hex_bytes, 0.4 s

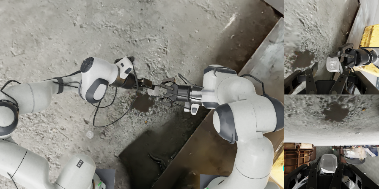R 55 1585 375, -96 26 14, -14 0 -99, 46. L 24 1565 385, 69 72 -9, 71 -70 -9, 69. Camera 1760, 0 98 22, 100 0 0

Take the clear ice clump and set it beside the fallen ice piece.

7C19209FA7B185F7D4EB07D76E253C800800800395
